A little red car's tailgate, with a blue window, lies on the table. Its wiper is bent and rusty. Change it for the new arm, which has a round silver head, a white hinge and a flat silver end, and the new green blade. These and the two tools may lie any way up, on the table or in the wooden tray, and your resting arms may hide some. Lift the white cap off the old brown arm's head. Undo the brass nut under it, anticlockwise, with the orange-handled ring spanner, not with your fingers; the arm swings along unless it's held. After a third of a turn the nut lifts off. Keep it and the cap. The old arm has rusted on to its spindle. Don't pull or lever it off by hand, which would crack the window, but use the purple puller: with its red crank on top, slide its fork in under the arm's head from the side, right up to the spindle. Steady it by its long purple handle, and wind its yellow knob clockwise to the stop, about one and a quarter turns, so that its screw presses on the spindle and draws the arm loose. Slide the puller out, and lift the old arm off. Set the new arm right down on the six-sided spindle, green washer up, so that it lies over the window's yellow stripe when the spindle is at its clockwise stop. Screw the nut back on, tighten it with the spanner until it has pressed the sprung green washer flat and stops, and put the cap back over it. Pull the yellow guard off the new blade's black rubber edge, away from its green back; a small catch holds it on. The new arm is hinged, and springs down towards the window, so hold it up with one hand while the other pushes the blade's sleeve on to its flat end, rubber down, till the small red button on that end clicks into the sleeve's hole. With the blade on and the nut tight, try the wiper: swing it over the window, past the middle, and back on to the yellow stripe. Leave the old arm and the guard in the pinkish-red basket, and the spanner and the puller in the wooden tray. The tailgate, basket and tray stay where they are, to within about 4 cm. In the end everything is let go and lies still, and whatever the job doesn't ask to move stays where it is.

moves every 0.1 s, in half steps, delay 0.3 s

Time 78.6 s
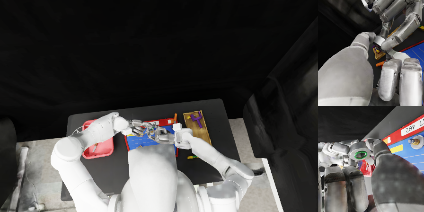C565 R483765339440515578575543550038e591742266 L482765338597495477503600493036e399694286

L500502500500500500523
L500500500500500500519
hold
hold
hold
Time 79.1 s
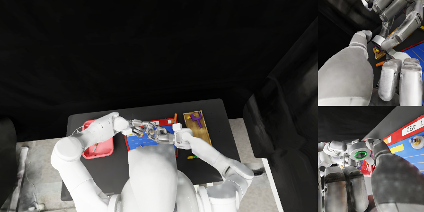C565 R483765339439515578575543550038e591742266 L482766338597495477503600493052e399694286

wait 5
L490502503
L477502506
R500504500509500495490 L459508504508506503500
R500506500517500490490 L447512503518512504500e504482502
R500512502534500477490 L470506501512508501500e511478507
